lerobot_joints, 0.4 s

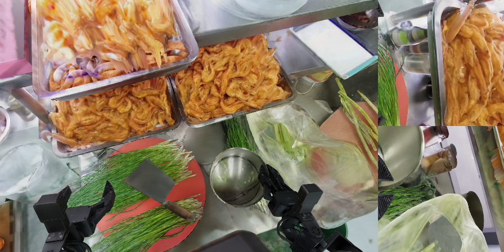R joints 62 -34 -3 -134 -40 -9 -23, 289 -314 237, 89 -7 -44, -18 -96 -20, 15. L joints 24 21 18 -159 53 71 23, 378 218 338, 81 -15 -57, -17 -99 2, 103. Camera 145 -2 1029, 42 -13 -90, -29 -96 0
{"right_j1.pos": 62.2, "right_j2.pos": -34.1, "right_j3.pos": -3.0, "right_j4.pos": -133.8, "right_j5.pos": -40.4, "right_j6.pos": -8.8, "right_j7.pos": -23.0, "right_grip.pos": 14, "left_j1.pos": 24.1, "left_j2.pos": 21.4, "left_j3.pos": 18.3, "left_j4.pos": -159.5, "left_j5.pos": 52.8, "left_j6.pos": 71.0, "left_j7.pos": 22.9, "left_grip.pos": 100}

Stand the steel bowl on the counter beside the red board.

{"right_j1.pos": 65.7, "right_j2.pos": -25.4, "right_j3.pos": 3.5, "right_j4.pos": -115.9, "right_j5.pos": -29.0, "right_j6.pos": -24.2, "right_j7.pos": -8.4, "right_grip.pos": 0, "left_j1.pos": 24.1, "left_j2.pos": 21.4, "left_j3.pos": 18.3, "left_j4.pos": -159.5, "left_j5.pos": 52.8, "left_j6.pos": 71.0, "left_j7.pos": 22.9, "left_grip.pos": 100}
